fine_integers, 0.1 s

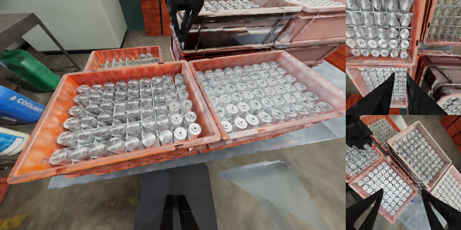R 532 -253 527, 45 33 -83, 81 -55 22, 83. L 513 4 335, 1 -2 -100, 98 18 1, 25. Base. Camera 218 25 444, 50 0 -87, 0 -100 0
53171,-25302,52715,-25560,-14608,-8915,8341,51267,436,33521,20026,23954,-83,2511,0,0,0

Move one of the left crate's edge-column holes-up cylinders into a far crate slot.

53170,-25310,52708,-25569,-14593,-8892,8448,50569,595,31895,19830,23937,142,3862,-6,-3,0
